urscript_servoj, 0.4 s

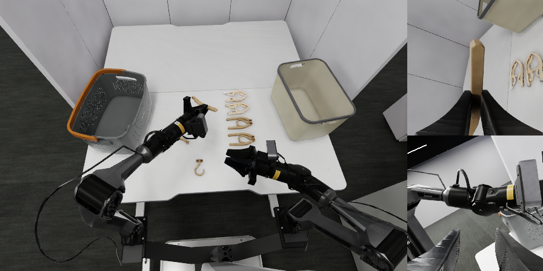R joints 31 52 -23 -58 -48 81, 151 -53 355, 32 94 12, 85 -23 -47, 34. L joints -33 89 -54 32 -20 36, 378 11 298, 71 -67 -21, -42 -16 -89, 10. Camera -117 46 993, 48 -3 -88, -6 -100 0
servoj([0.5339, 0.8996, -0.3987, -1.0195, -0.8458, 1.4111]) # right
rq_move(168) # right
servoj([-0.5719, 1.5493, -0.9497, 0.5538, -0.3498, 0.6367]) # left
rq_move(231) # left

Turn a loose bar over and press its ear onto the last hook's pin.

rq_move(170) # right
servoj([-0.6102, 1.4630, -0.8212, 0.6136, -0.5047, 0.9073]) # left
rq_move(255) # left
